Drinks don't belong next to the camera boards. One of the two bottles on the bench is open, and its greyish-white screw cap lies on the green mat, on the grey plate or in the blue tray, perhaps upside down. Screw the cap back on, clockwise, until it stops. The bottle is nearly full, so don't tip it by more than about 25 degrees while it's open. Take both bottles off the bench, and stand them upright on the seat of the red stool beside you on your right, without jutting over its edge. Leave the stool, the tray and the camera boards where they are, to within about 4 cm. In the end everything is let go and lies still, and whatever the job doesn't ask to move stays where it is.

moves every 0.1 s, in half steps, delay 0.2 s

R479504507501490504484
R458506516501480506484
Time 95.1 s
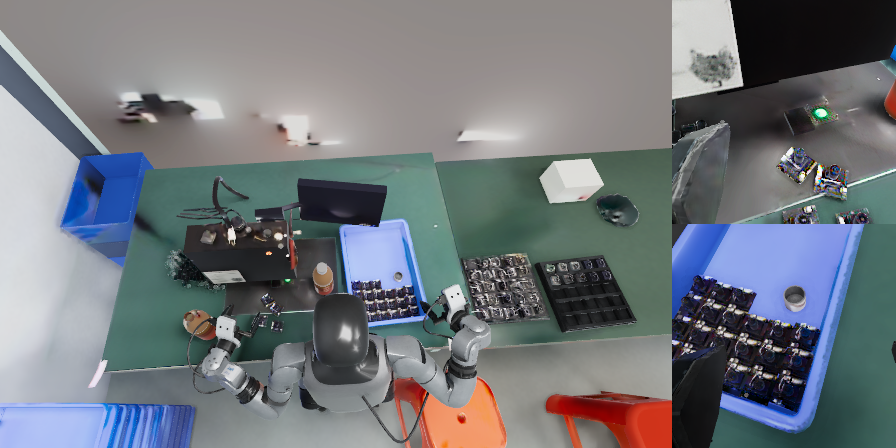C562 R571757322461559571590508543080e575750258 L432758314528528592596497472080e454765250

R413512530502460512479
R378518541502444514486
R349516545506432511493
R336516543507428505500e511508591
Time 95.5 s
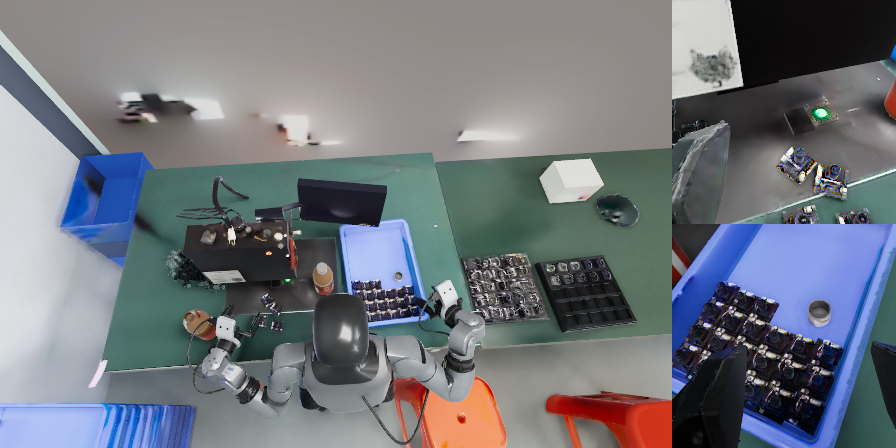C562 R559758328445555563579512560053e576751264 L432758314528528592596497472080e454765250

R332506539512430496500e505500610
R331500534515432490500
R332488529510436484500
R338484523501440478500
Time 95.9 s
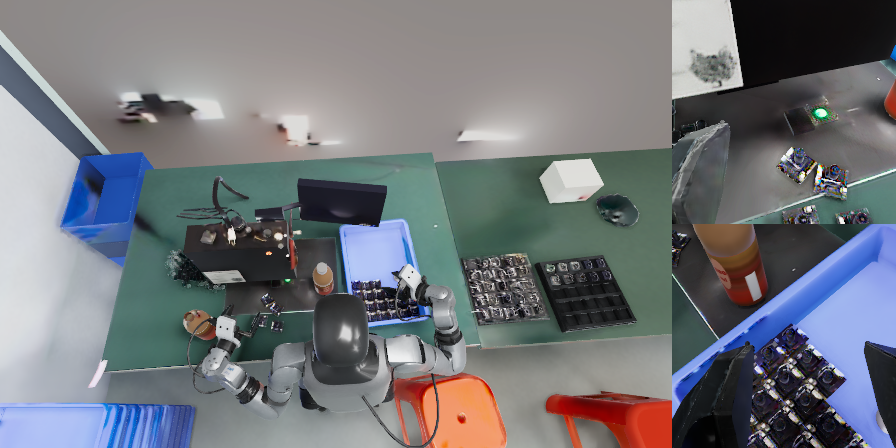C562 R530757337423550540548503588053e575751285 L432758314528528592596497472080e454765250

R351480517490448473500
R362482513484454470500
R398488510484466472500
R429496510487476478500
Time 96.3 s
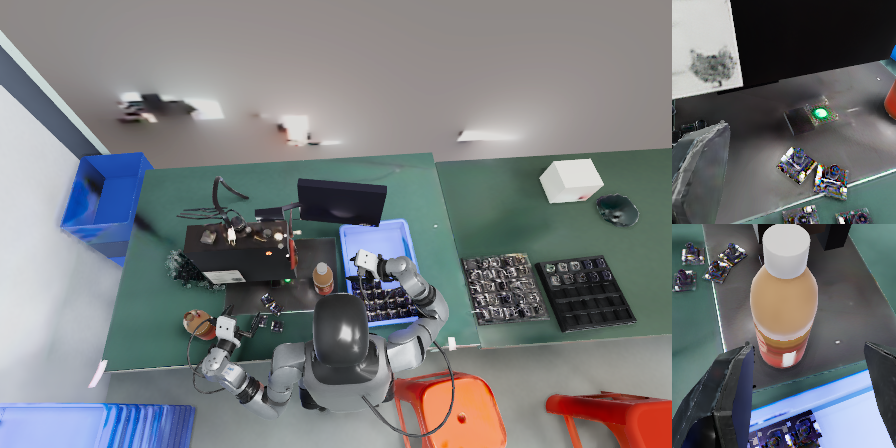C562 R501750342421559513514496599053e566744311 L432758314528528592596497472080e454765250

R467500507492490487500
R485494508
R497492505
R495486505
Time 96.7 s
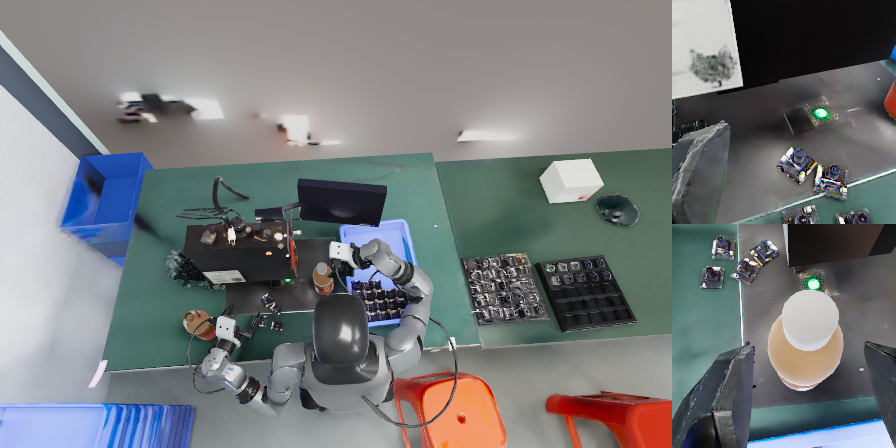C562 R493751342427568500504504600053e557735322 L432758314528528592596497472080e454765250

R495486505506498503500
R495484505506500503500
R496488503
R498490502e504490501
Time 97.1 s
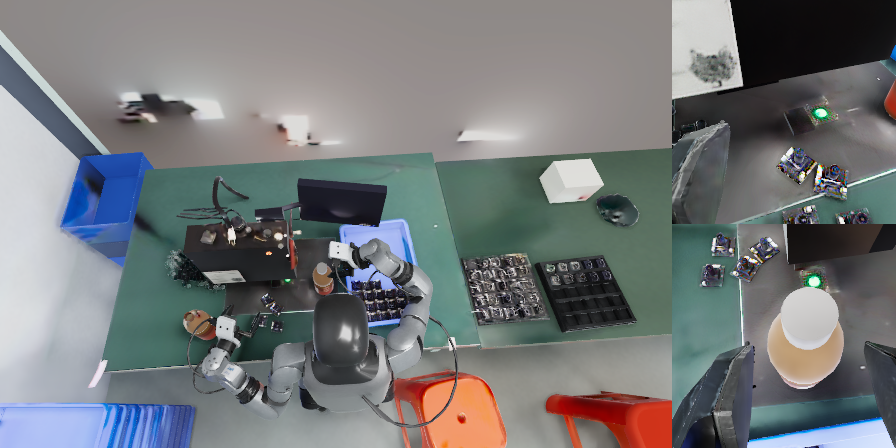C562 R493750343427568501503503600053e557735322 L432758314528528592596497472080e454765250

R498494502e504490501
R497498496
R497502496
hold
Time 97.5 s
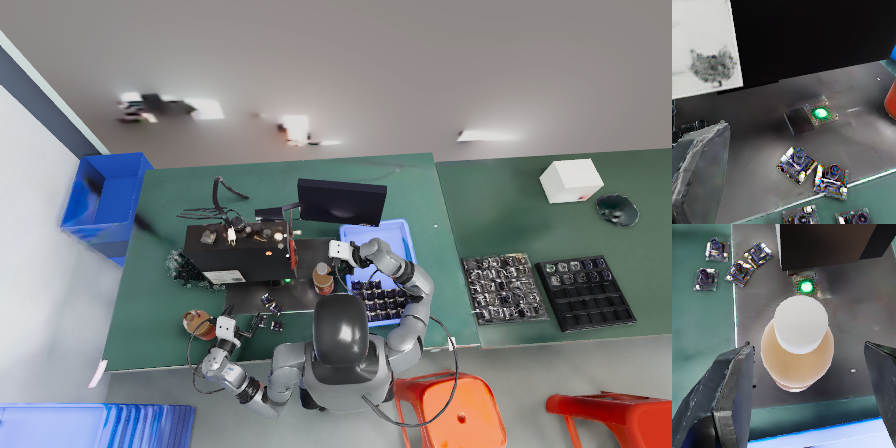C562 R492749343426567502504501600053e557734322 L432758314528528592596497472080e454765250

hold
hold
hold
R494508501
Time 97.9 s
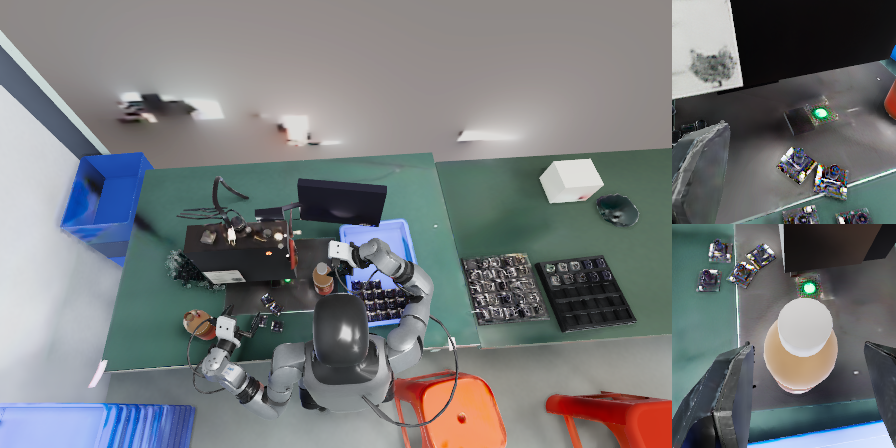C562 R492749343426567502504501600053e557734322 L432758314528528592596497472080e454765250

R488514502
R478524501
R472530502
R473530506
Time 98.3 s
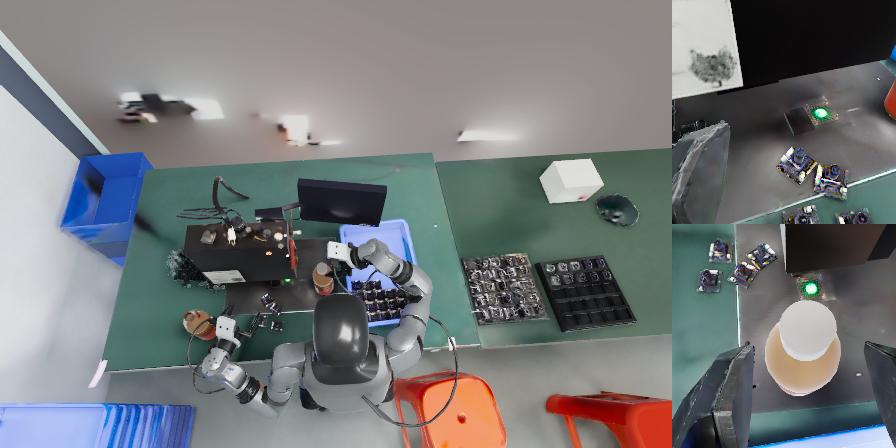C562 R490751342426567501503502600053e555735322 L432758314528528592596497472080e454765250

R475526508
R481520507
R486516504
R494510503
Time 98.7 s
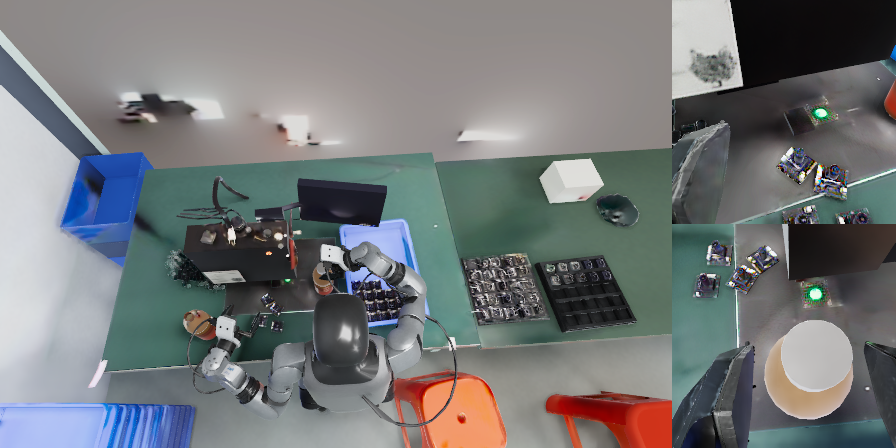C562 R485756342426567501503502600053e552738322 L432758314528528592596497472080e454765250

R496504503e502494502
R498500502502500500460e504492501
R500500498498498500460
R495498497500498500461
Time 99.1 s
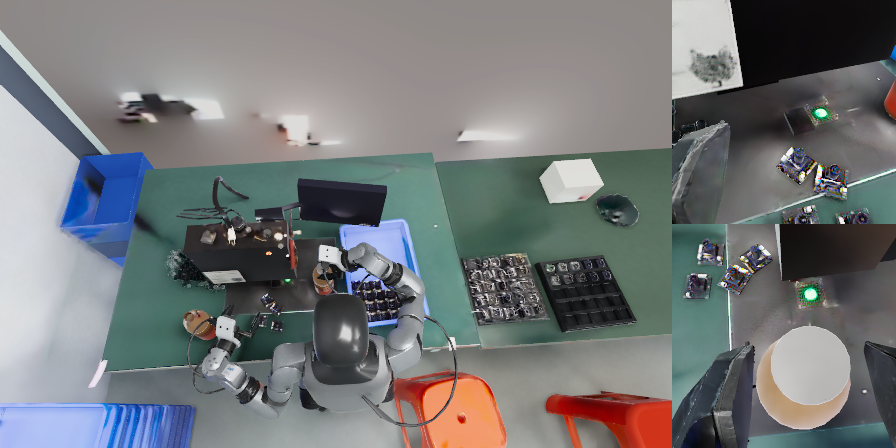C562 R485757344427568503505501600039e552738322 L432758314528528592596497472080e454765250

R498498498500498500468
R498498498500498500468
R498498500500498500468
hold
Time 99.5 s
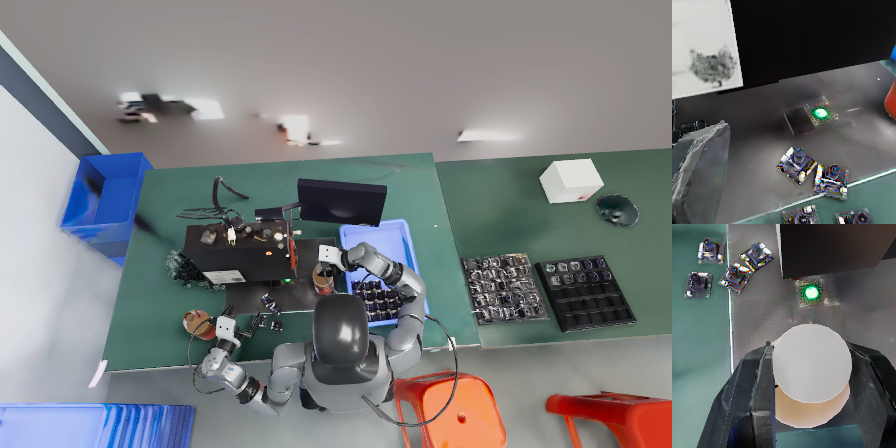C562 R485757343427568502504501600032e552738323 L432758314528528592596497472080e454765250

hold
hold
hold
R500484498
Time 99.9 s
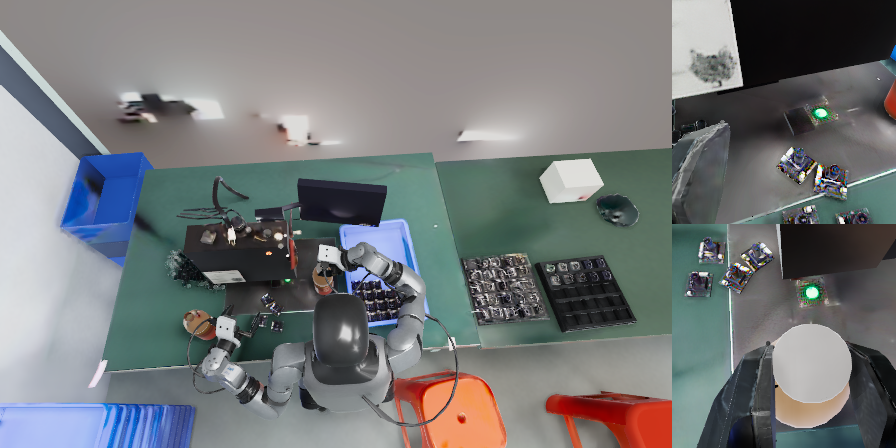C562 R485757344427568502504501600032e552737323 L432758314528528592596497472080e454765250

R500468498
R506440497
R510414499503498504490 Le497486480
R545416488503496504490 Le497484478
R571428476501494504490
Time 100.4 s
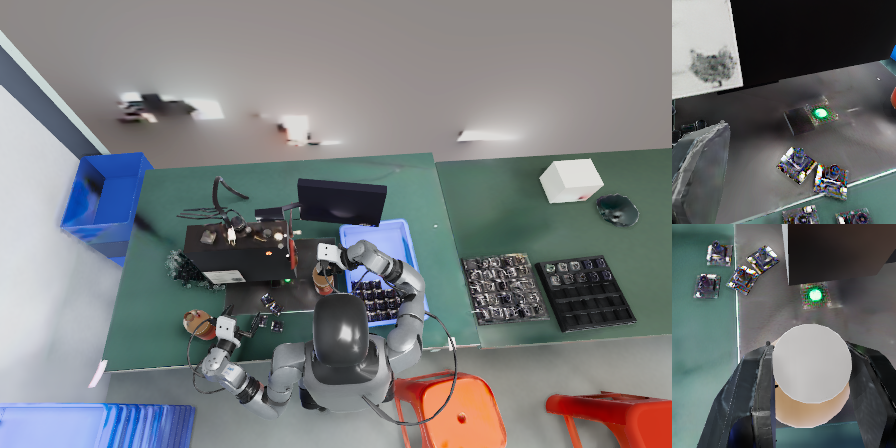C562 R486749343427569501502501600032e554733323 L432759313527528592596497473080e454765249

R616448474500506502490 L505496503500506498495
R631460470501514504490e616474433 L506498499498508498495
R651472483500534502490e620478407 L516498496491524491489
R648470492503544504490 L523500495486536488491e449456483
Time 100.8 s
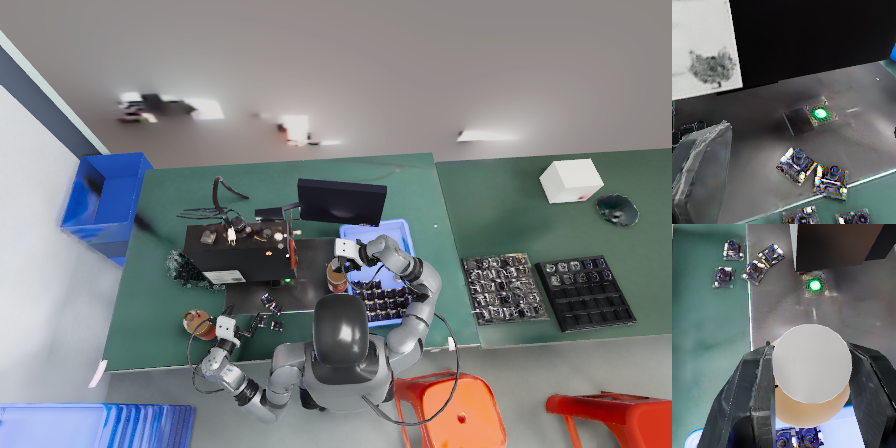C562 R504740340428569503507502600032e566726317 L433758314530528591595497470076e451762247

R647468500505552505490 L533498493479550483487e432440487
R652466503505556505490 L541498490477556477491
R655462509509558505490 L541494492476560475488
R657452513515560504490 L539498491474560475492
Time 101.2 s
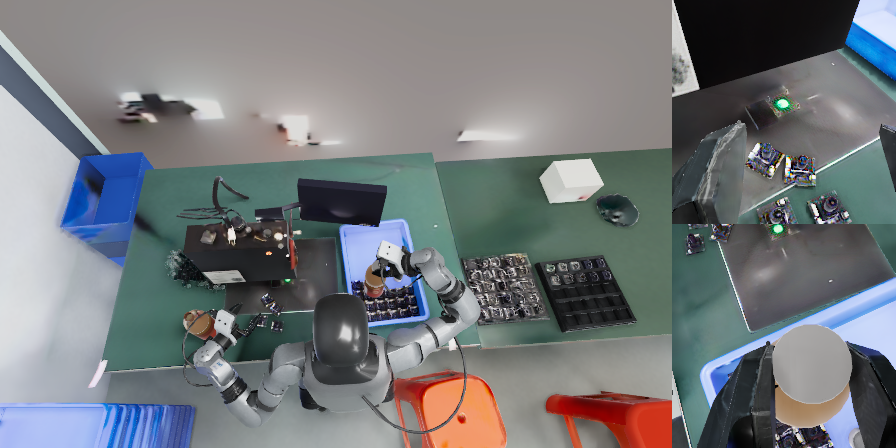C562 R536739337434571525541507591032e583723296 L439757313560534572580484442058e441754248

R666448519520568499490 L543500492477556477493e448446529
R672450517520572495490 L548500493477552479500e453442527
R674464504514574496490 L567502503483536480500
R677476494510576497490e502490441 L583506515490520483500
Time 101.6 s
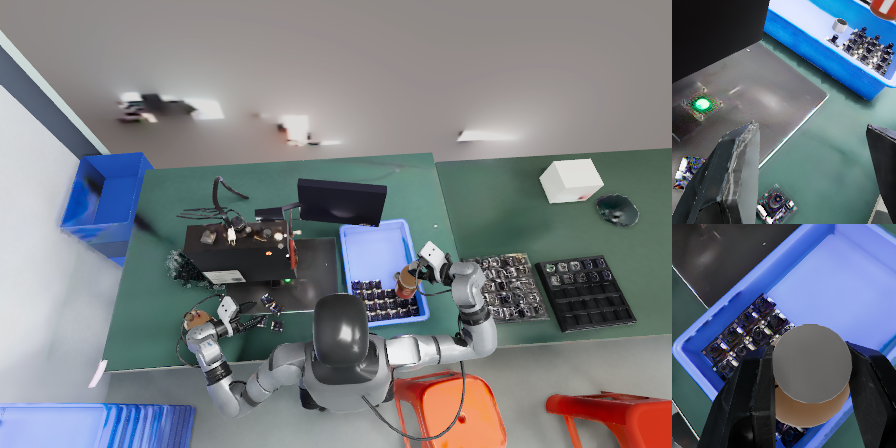C562 R564735338448569551573505568032e588723280 L447757312584535541552466422049e433748253

R672490472508578497490e499496436 L604514524494502487500
R663498455507578495490 L615518528495494493500e510520501
R655504440507578495490 L623520529495488493500e513528506
R656514430503580494490 L625520527495490493500
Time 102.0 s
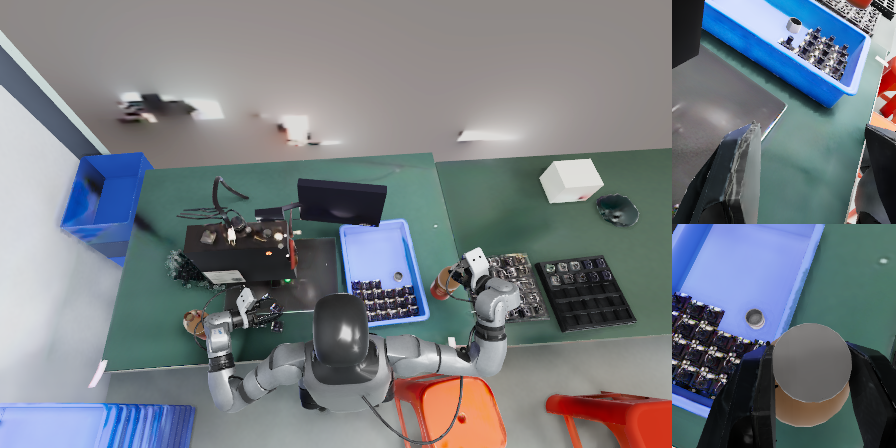C562 R589736334472568568594505535032e587725271 L462759316587531538548461421049e432749256

R645524413501582494490 L625520529497488494500
R635528398499582494490 L625524525493488495500
R614528377497580494490 L625528527492490499500
R602524365495578493490 L623532527490490501500
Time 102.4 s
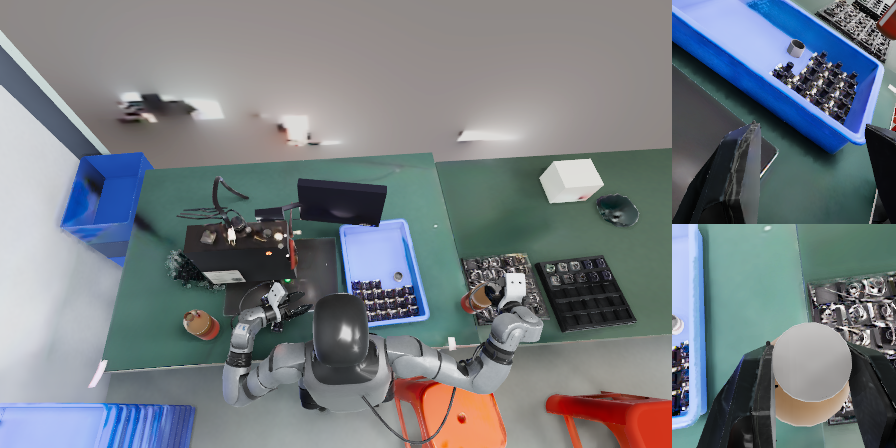C562 R614741320507566575599505487032e585730262 L483762323585528545553460425049e436757262

R593524354493578493490 L623538527487492506500
R589520354493576491490 L621542530485492510500
R582530351493576493490 L617544528488498518500
R576538350491574493490e478518473 L607550530489500524500
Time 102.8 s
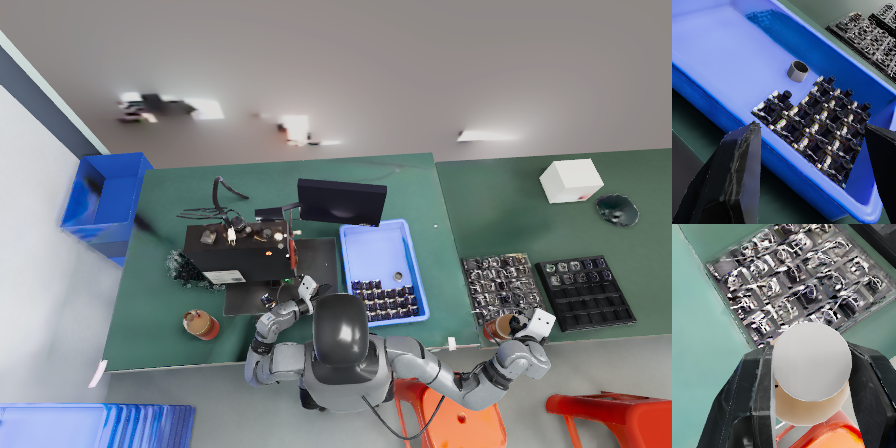C562 R630748296538567564583506444032e581736254 L504765331581530550558460429049e446767276

R556562353491572495490e471538480 L597552527497512537500
R540572363491568495490 L588552524501520548500
R525586375491562495490 L582556521506528556500
R524588369485564492490 L577554520508528555500e550448596
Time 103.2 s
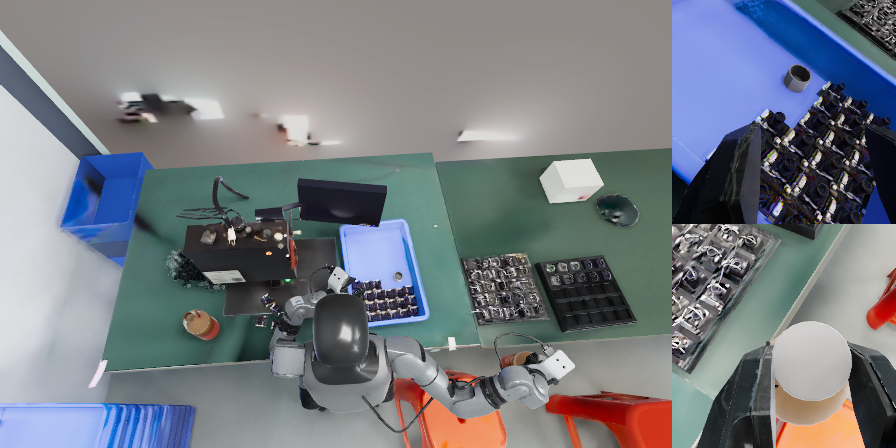C562 R639762273560568542551509414032e575745252 L522771337577545546561472426049e460768293

R521588364483564490490 L574564524509524549500e543446577
R520586366483562490490 L579560529507520535500
R504582370483556490490 L579560533507514521500
R488580372483550490490 L574558540510508513500
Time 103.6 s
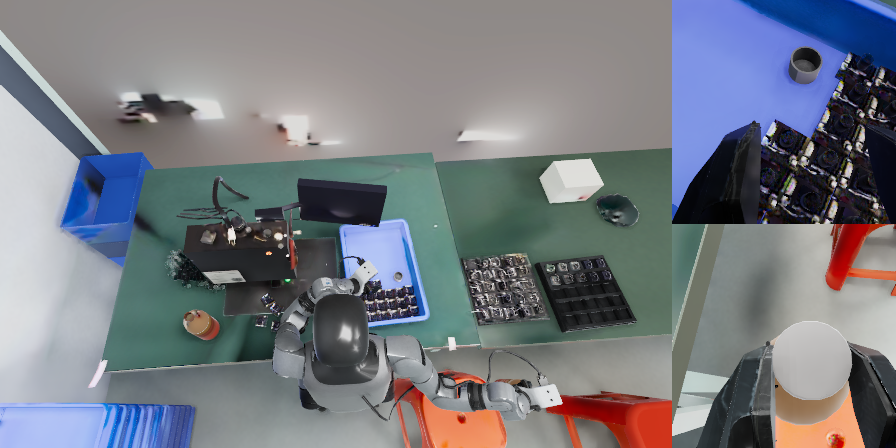C562 R640785254569571516514509401032e568757257 L536779342568563537553493415049e469760307

R452582390485540494490 L559544534509506505500
R438570404484530490490 L541532531509502505500
R436558420482526488490 L523514519506500501500
R446552429484524486490 L514500510
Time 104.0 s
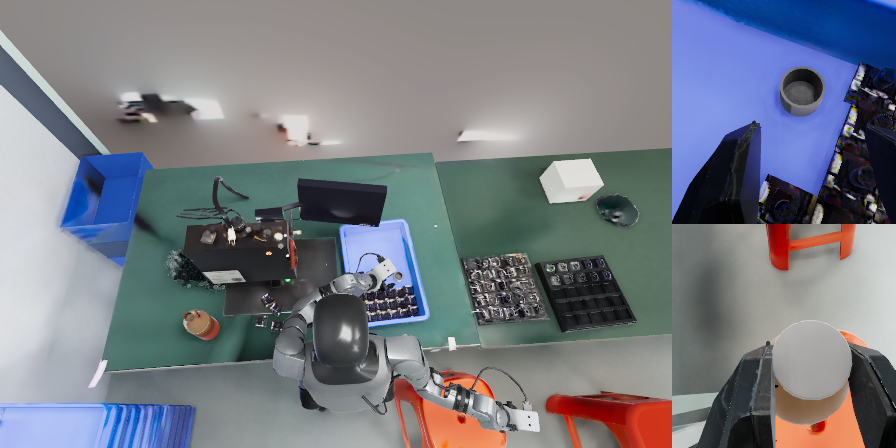C562 R629807239568573495486507401032e560764261 L546788348566567536549499413049e477756311

R466544442484526488490 L507494505
R487532449486528488490 L508490501
R502516459486522490490 L508490501
R509504462489518491490 L508490501
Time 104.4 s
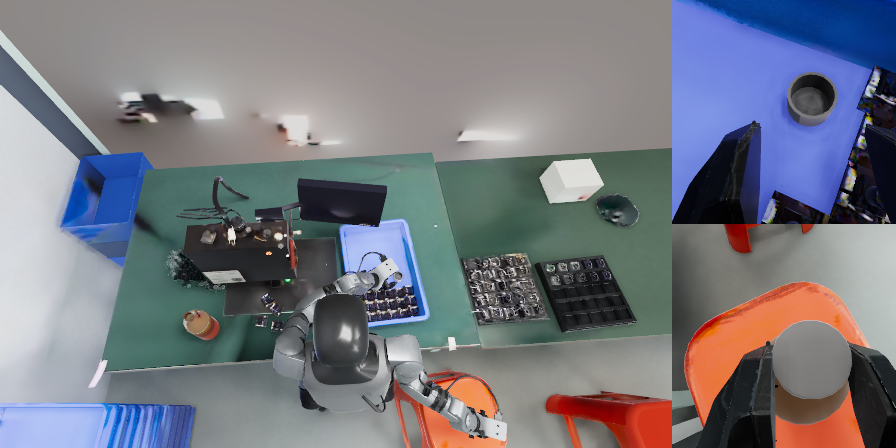C562 R617823233567572482470504405032e552768264 L547789349565567536549500413049e479755312

R518482467486508490490 L506492501
R524468468488504489490 L504494499
R524464470488500489490 L504496499
R524466470489498491490
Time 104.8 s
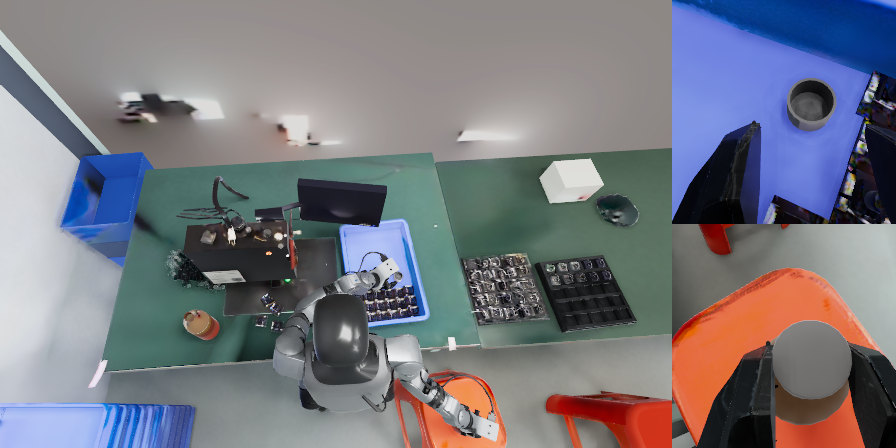C562 R615827233565572476463503407032e553768266 L547789349566566537549500413049e479755312

R524466470489498491490
R524466470489498491490
R521470475489498493490
R514478484493498495490
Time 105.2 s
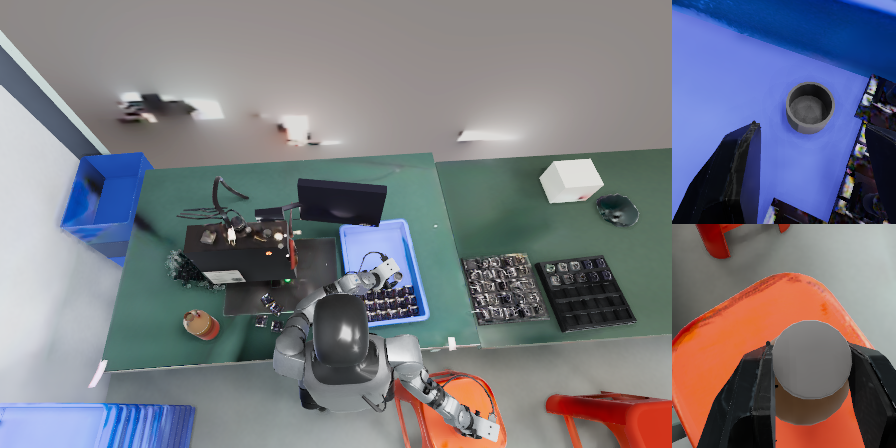C562 R617826231566571475462502407032e553768265 L548788349566565537549500413049e479755312

R509488491
R506494497
hold
hold
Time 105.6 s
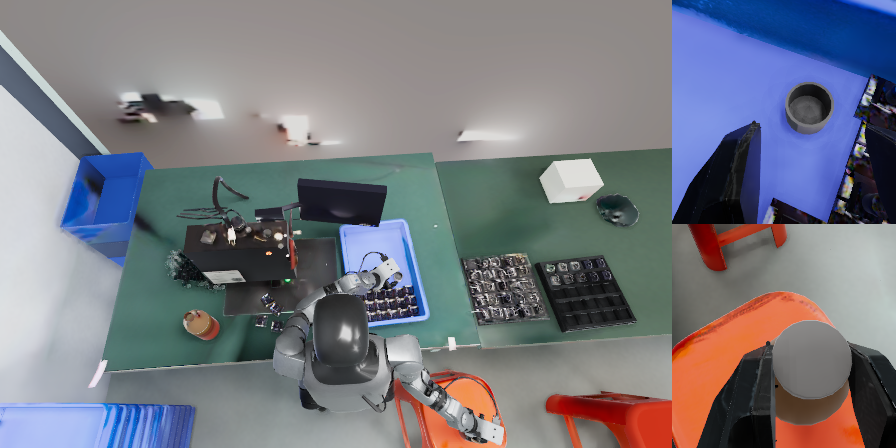C562 R619823229568568473463500407032e553767264 L548788349566565537549500413049e479755312

hold
R498506498500500498490 L505514503
R498510498497500496490 L513528504
R500516500497500494490 L521540509
R502518500497500492490 L522546515
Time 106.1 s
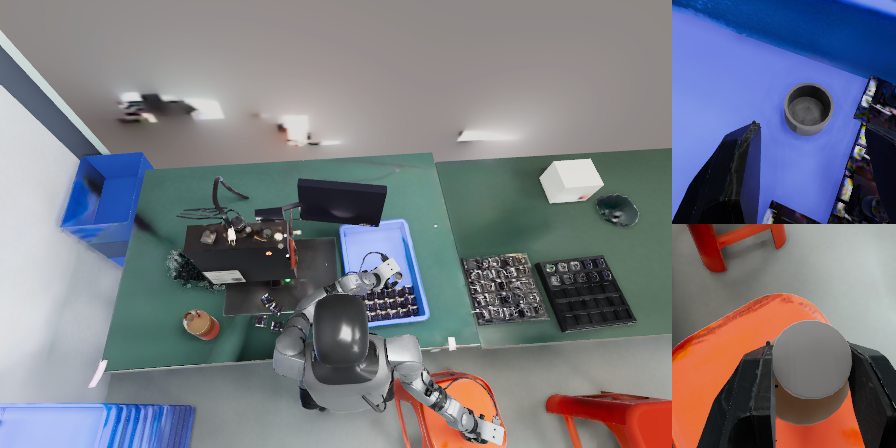C562 R618824229568568473463500407032e554767264 L549790349566565537549500413049e481754311

R502516500497500492490 L523542517
R500514500 L521536519
R496512501 L511532521
R498508500 L506526515
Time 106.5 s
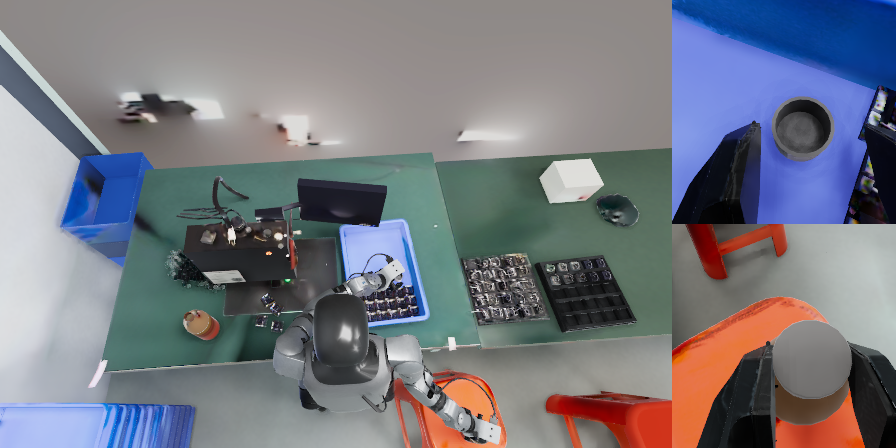C562 R619827229571565472464500407032e556766263 L554796351567565537549499413049e487753310

L497518510
L495510507
R498502500500502500521 L496504503503502504460
R498502500500502502521 L498502500502502502460
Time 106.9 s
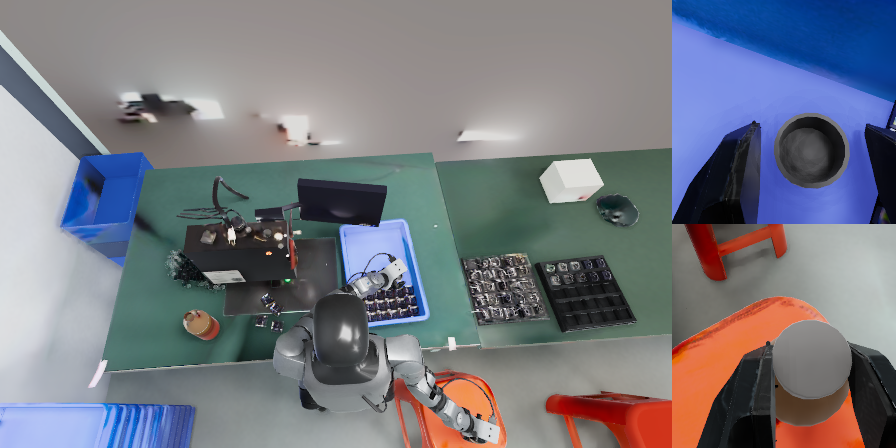C562 R619827229571564472464500407032e557766263 L555799353566565537549500413049e492751309

R498504502500500502517 L498504500500502502466
R488512504503500506500 L498504500500502502470
R489512506 L498504500500500502470
R492508503 L498502500500500502470
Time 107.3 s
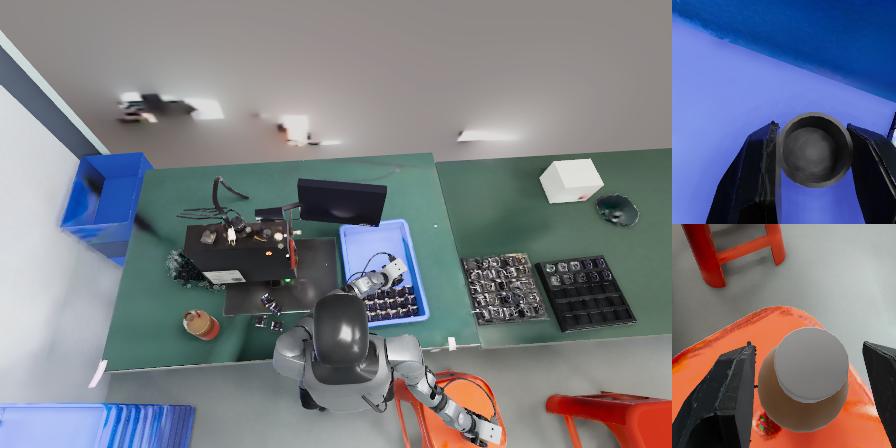C562 R620826228572563471463500407051e557766263 L556798353566565537549500413031e492750309

R497506505
R497506505
R499504504
hold
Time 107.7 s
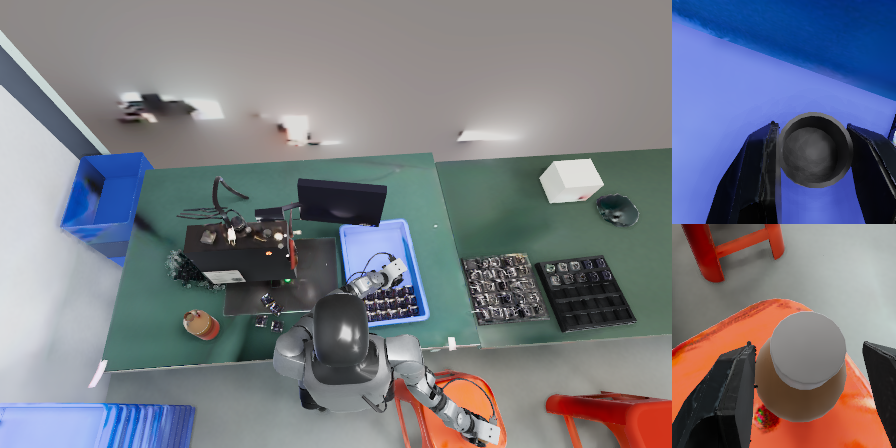C562 R618827228571564471463500407051e557766262 L556799353566565537549500413031e492750309

hold
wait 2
R502484502 L498496498
R502468502 L494490497
R522434513507492507500 L491478493
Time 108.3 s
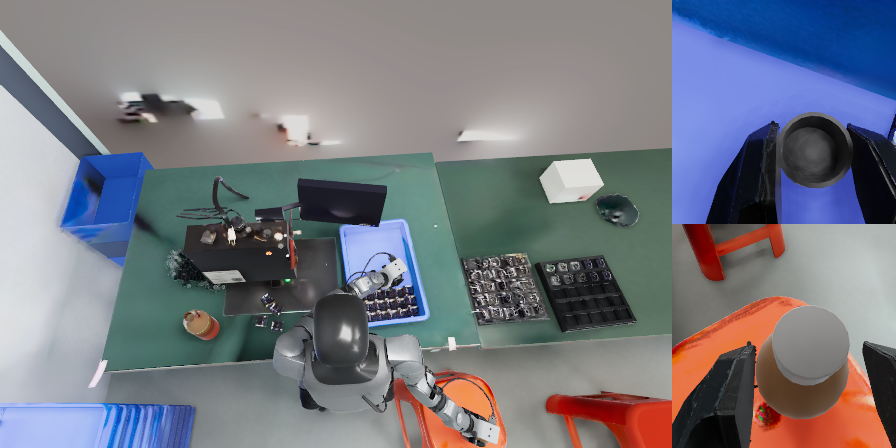C562 R618827229571565472463500407051e556766263 L555798353566566537548500413031e491751310

R535410521512486514500 L492464489
R559396548524472531500 L488454488503502495490
R574392568534462542500 L488448486505502493490
R557404589541452549500 L485436482516506486490
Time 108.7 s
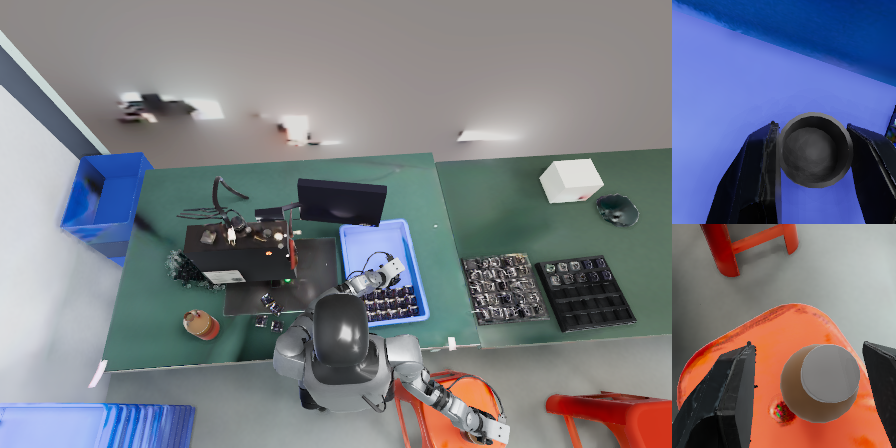C562 R628810235567573487474507404051e561761261 L551794352564566538548503413031e484753311

R530424601546448552500 L481426480527508478490
R485434613549442536500 L469414482544512470490
R456432617553438519500 L471402478556516464490
R431422627556432498500 L467392478563518461490
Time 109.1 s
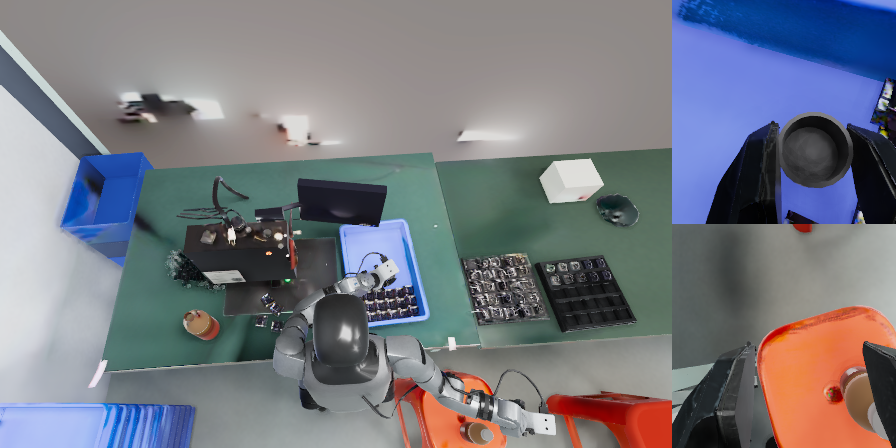C562 R637793249551583521500525403051e572751254 L546787350570556543546511412031e474757310

R430400635558428484500 L468390474565518461490
R416400637562428483500 L462390475567516460490e425516458
R411400631565430487500 L454390476569514458490e433514455
R397412619567434501500 L448382475571514460490
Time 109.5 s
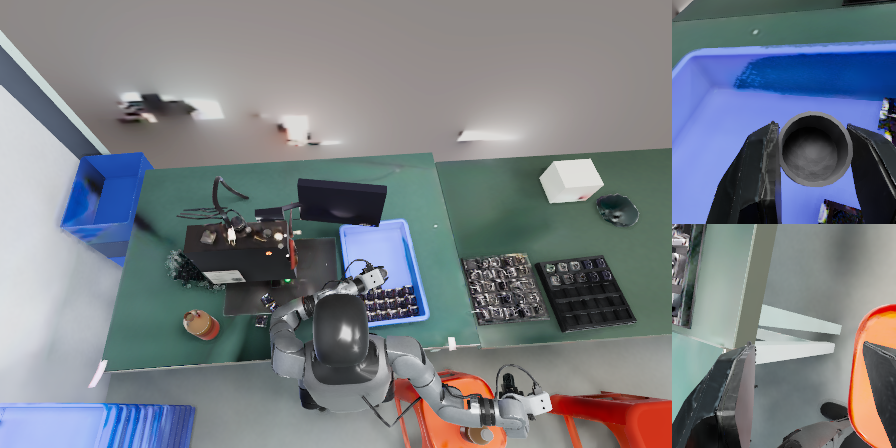C562 R624780271534567565537554425051e569749248 L538773347582525551542534416031e458760305

R386426609567438515500 L442380476571512462490
R374442596567442529500 L434384473570508464490
R370450593568442539500e482514499 L431384467572506464490
R365452587565442544500e485518506 L425390468570502468490
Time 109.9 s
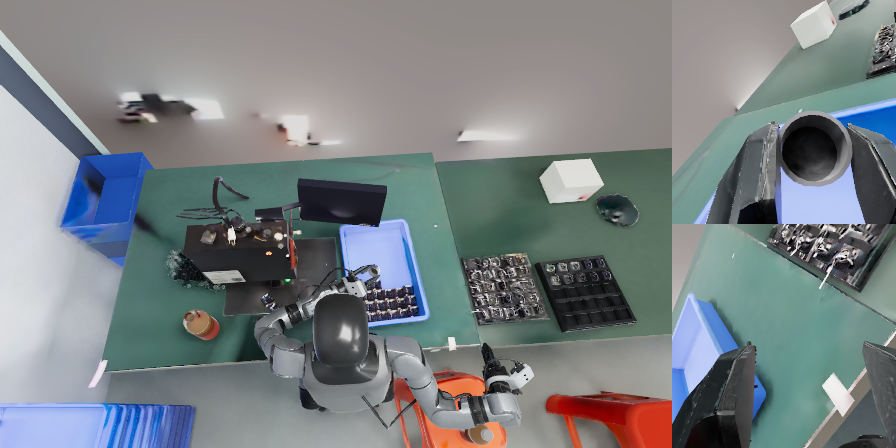C562 R605768291500536593553579469051e565751246 L529756343587488547545556431031e447760299

R362448586565440544500 L423394466571502470490
R360446580558436540500 L424400464567502473490e479494483
R355444577552430537500 L426406464565502475490e486496488
R354442569543426532500 L440428474552500481490
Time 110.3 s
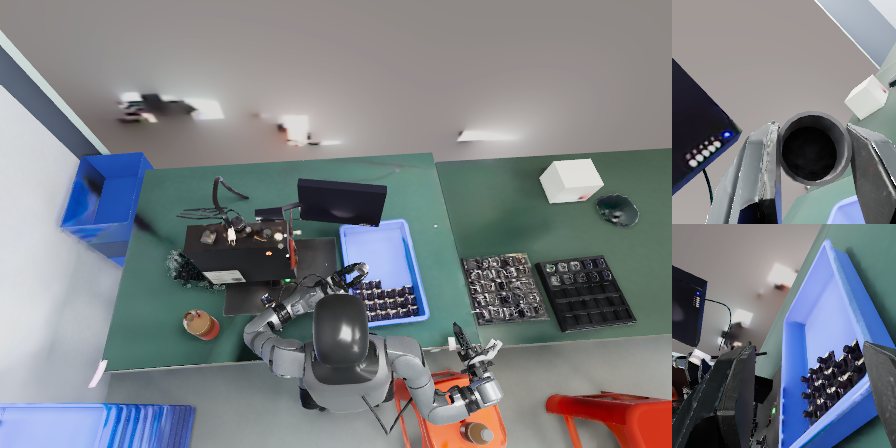C562 R580761307460495592532593519051e563755250 L517739337584456533555571456031e442758296

R352440567539424531500e511528565 L453444480541500486490
R351440563536422529500e511526581 L471468492521500493490
R351438561536422529500 L480482499509498495490
R348438557534422530500 L486490504
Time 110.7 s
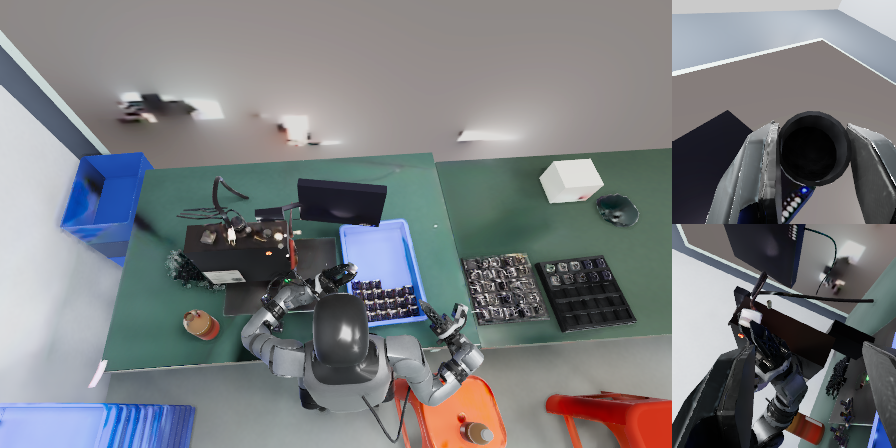C562 R554751320428466560499588548051e563762263 L510729333580442518561575474031e441757295

R350440551530422528500 L488492504
R359444546522426527500e474500635 L490494503
R365450543519430522500e468480634 L490494503
R397460532515446518500 L492496503
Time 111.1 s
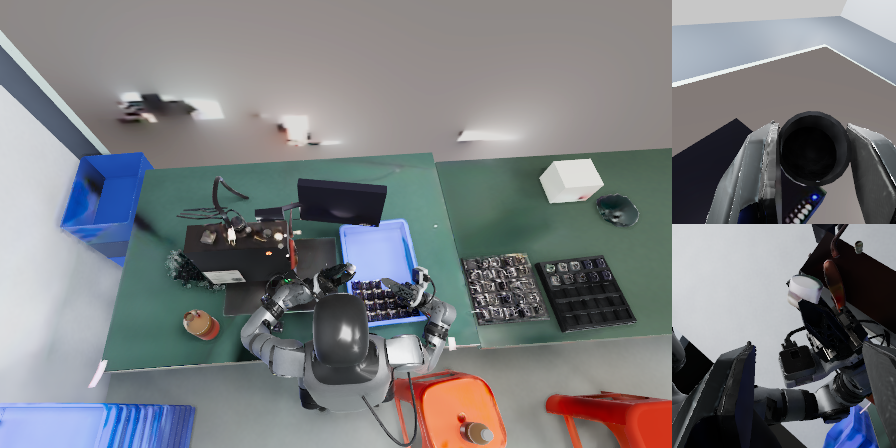C562 R527740330417445513460573556051e561765284 L510728333579442518561575475031e440757295

R422466523512460516500 L494496503
R459486512505480507500 L496498503
R483488506503492504500
R496488503
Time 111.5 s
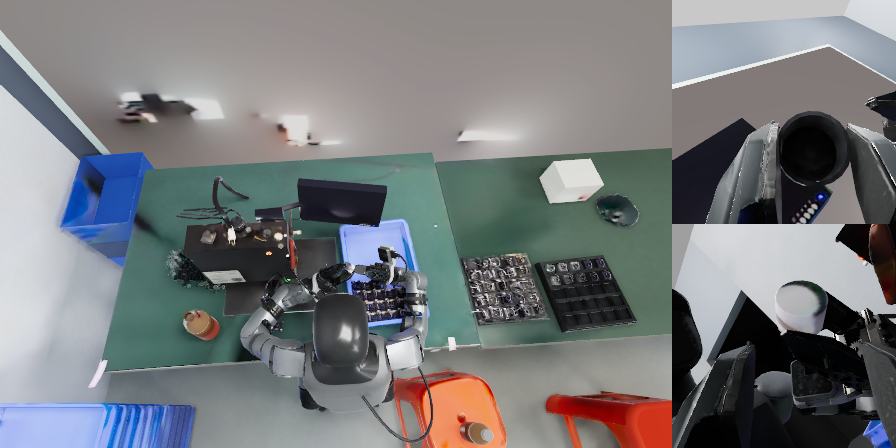C562 R512735335422439488441566547051e557762299 L509728333578441518562574476031e440757295

R498486502505498503500
R498486502505498505500
R498486502505498505500
R498488502
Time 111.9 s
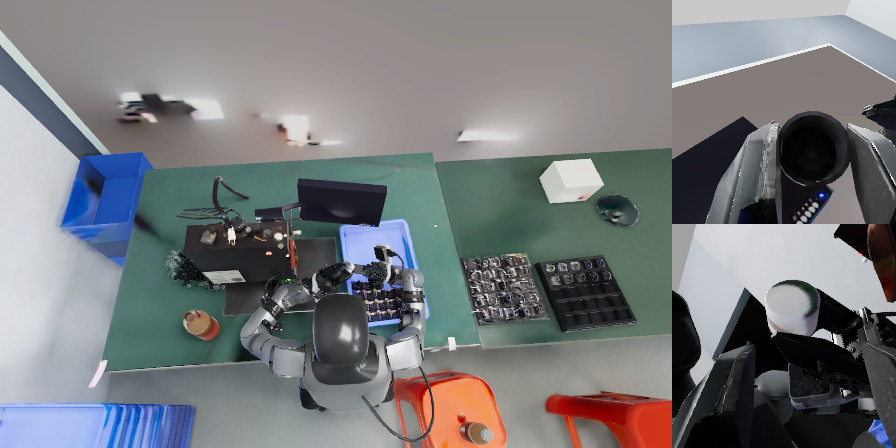C562 R512736335422439487441566546051e556762301 L509728333578441519562574475031e440757295

R500492500
R500496500
hold
hold
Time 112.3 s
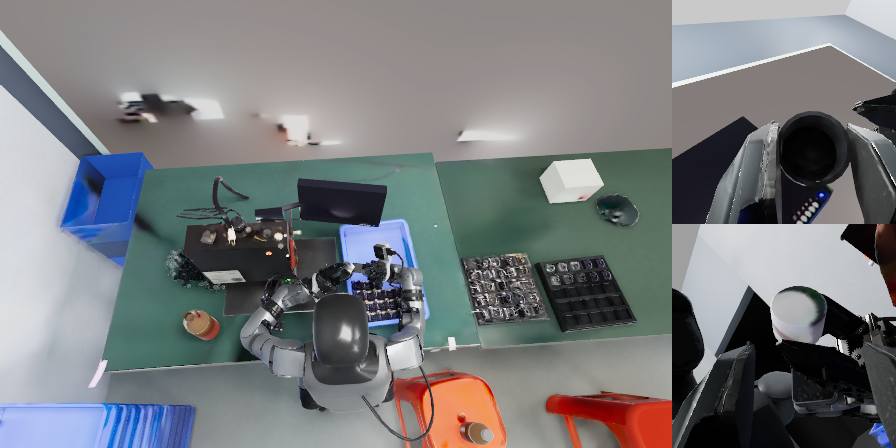C562 R511734335423438486440565547051e555761302 L509728334578441519562574475031e440757295

R496490501
R490484499
R482476499
R475470495
R473470496e495500505
R475474493e500498502
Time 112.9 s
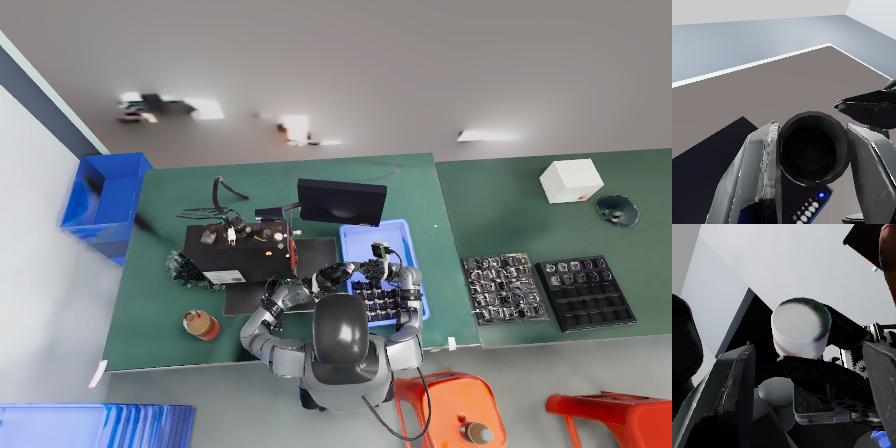C562 R508731335423438486440565547051e554761303 L509728334578441519562574475031e440757295

R481482495
R485484492
R491490495
R495494497
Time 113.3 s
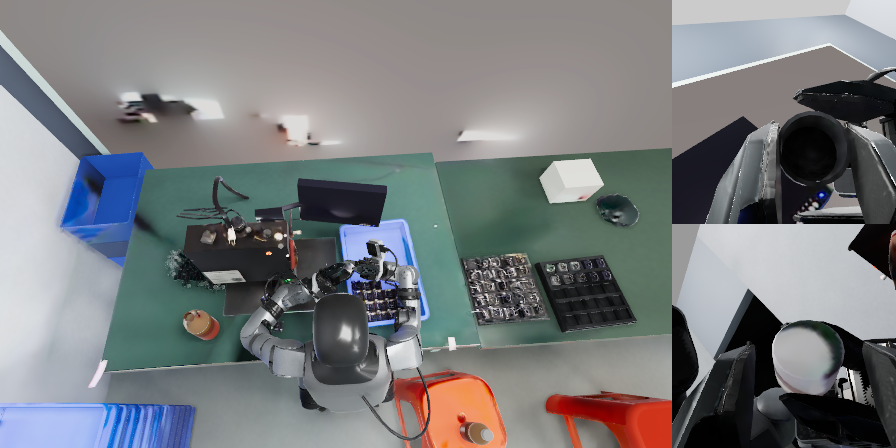C562 R505728335423438487440565547051e553761303 L509728334578441519562574475031e440757295

R500496498500500500460
R500498498500500500460
R499498496500500500462
R499498496500500500469
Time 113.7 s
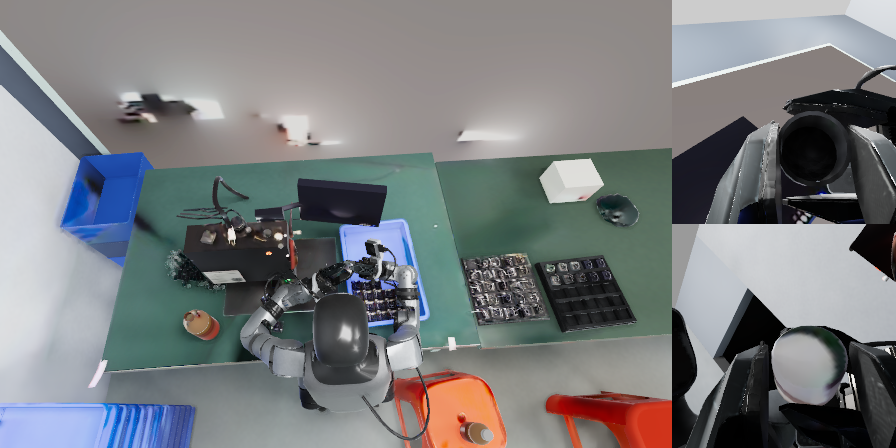C562 R504727335422438487440565547031e552762303 L509728333578441519562574475031e440757295

R499500496500498500469
R500500498500498502469
hold
hold
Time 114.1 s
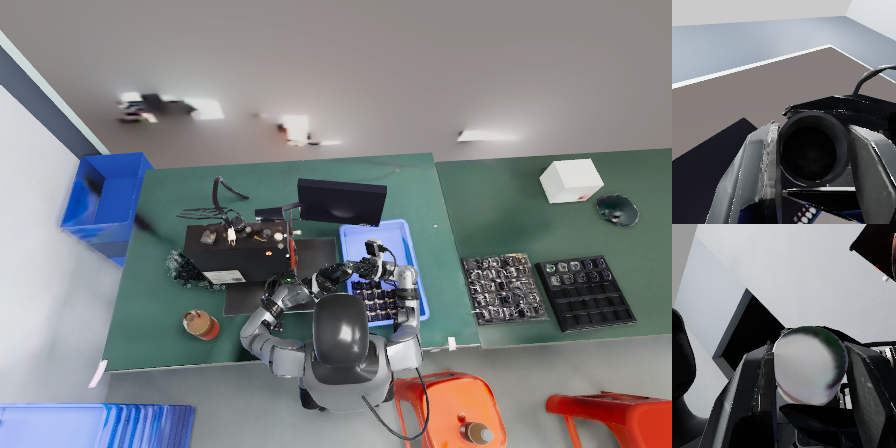C562 R504727334422438487440565547031e552762303 L509728333578440518562574475031e440757295

hold
hold
L500500500500500500522
L500500500500500500522
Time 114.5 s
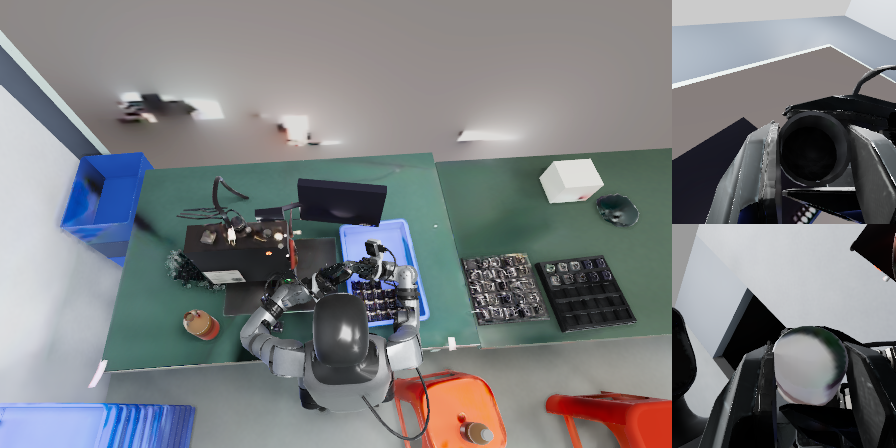C562 R504727334423438486440565547031e552762303 L509728333578441518562574475031e440757295

L500500500500500500518
hold
hold
hold
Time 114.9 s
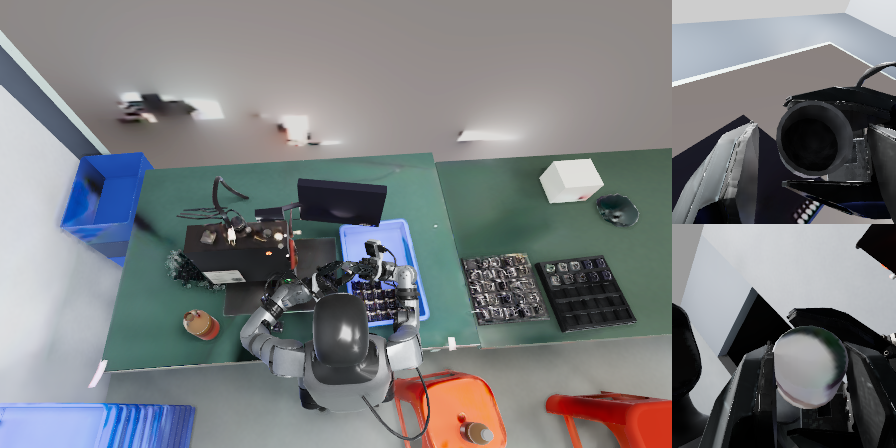C562 R504727334424437485439564546031e552762303 L509728334578441519562574476051e440757295

hold
L487508496
L477518493
L458550488489494495516
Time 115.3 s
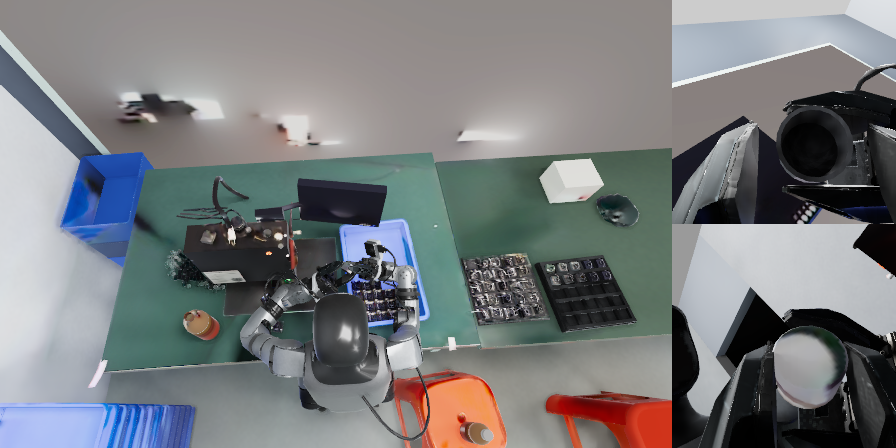C562 R504727334423438486439564546031e552762303 L508728333578441519562574475051e440757293

L447576483478488489516
R500506498507500493490 L445610479459478479521
R497510494516500488490e527486506 L446628477446470471513
R492526485535498475490e538474515 L443626480437456470507e532538380
